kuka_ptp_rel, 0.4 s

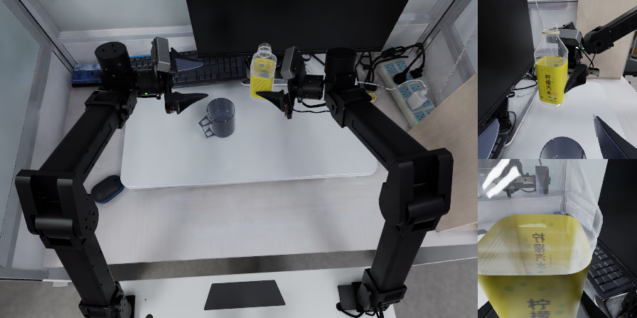R joints 9 120 89 4 -62 -23, 498 -74 159, 27 94 -20, 96 -27 0, 54. L joints -9 119 96 9 76 15, 485 74 207, 10 -99 -7, -99 -10 0, 87. Camera 39 3 782, 39 -1 -92, -5 -100 -1

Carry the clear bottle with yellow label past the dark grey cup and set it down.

R: PTP_REL {A1 2.12, A2 6.51, A3 12.58, A4 -15.56, A5 -5.39, A6 -9.82}
R: GRIP(13.6)
L: PTP_REL {A1 -2.58, A2 7.71, A3 14.90, A4 -15.50, A5 3.32, A6 8.32}
